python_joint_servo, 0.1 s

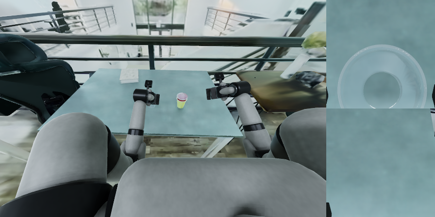R joints -5 27 4 -124 33 73 17, 591 -283 137, 73 -13 -67, 1 -98 20, 89. L joints 3 0 -7 -121 -3 74 -2, 597 138 76, 70 -8 -71, -11 -99 0, 90. Torso joints 586. Base. Camera 65 57 554, 68 -1 -73, 0 -100 1
right.servo_j([-0.093, 0.479, 0.065, -2.158, 0.576, 1.272, 0.303])
right.gripper.move(0.089)
left.servo_j([0.044, -0.005, -0.117, -2.116, -0.046, 1.293, -0.027])
left.gripper.move(0.090)
torso.move(0.586)
base.move(0.000, 0.000, 0.000)

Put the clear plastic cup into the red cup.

left.servo_j([0.034, -0.012, -0.114, -2.084, -0.048, 1.273, -0.030])
base.move(0.000, 0.000, 0.001)
